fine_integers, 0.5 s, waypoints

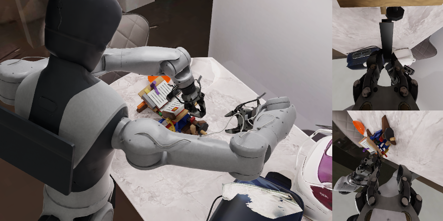R 429 -342 219, 8 72 -68, -60 -51 -61, 51. L 437 -222 203, 0 -49 -87, 96 -24 13, 18. Camera -613 -669 1398, 60 35 -72, 50 -87 0
42855,-34220,21879,-22009,7810,2303,5114,43693,-22173,20283,21607,16236,-4256,1823

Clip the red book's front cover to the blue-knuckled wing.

42840,-34202,21899,-22011,7791,2306,5204,43765,-21534,19618,21626,16214,-4291,0
